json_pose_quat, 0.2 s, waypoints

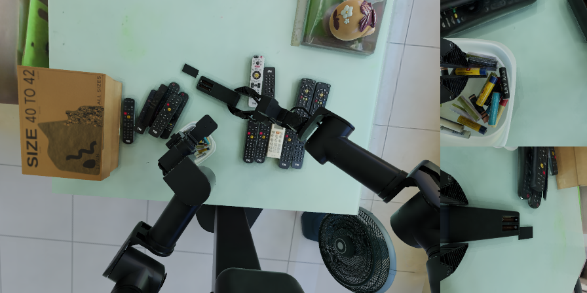R 405 66 22, 28 77 -57, 94 -34 0, 51. L 242 226 25, 6 6 -100, -67 -74 -9, 9. Camera 330 112 788, -13 -2 -99, 10 -100 0
{"right": {"position": [0.405, 0.066, 0.022], "rotation": [0.266, -0.727, -0.508, -0.378], "gripper": 0.051}, "left": {"position": [0.242, 0.226, 0.025], "rotation": [0.040, -0.932, 0.359, -0.015], "gripper": 0.009}}

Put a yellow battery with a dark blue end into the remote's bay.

{"right": {"gripper": 0.010}, "left": {"position": [0.242, 0.226, 0.043], "gripper": 0.000}}
